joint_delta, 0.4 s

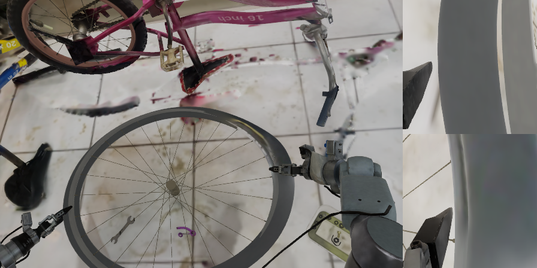R joints -24 57 -44 21 73 -25 -54, 500 -290 38, 27 65 -71, 18 -76 -62, 67. L joints 72 -37 7 -46 -99 10 51, 333 449 58, 73 -46 -51, 17 -60 78, 89. Camera 159 -208 1068, 42 17 -89, 6 -99 -16

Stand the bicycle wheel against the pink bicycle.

R499498500504500499505459 L501497506497504507493512
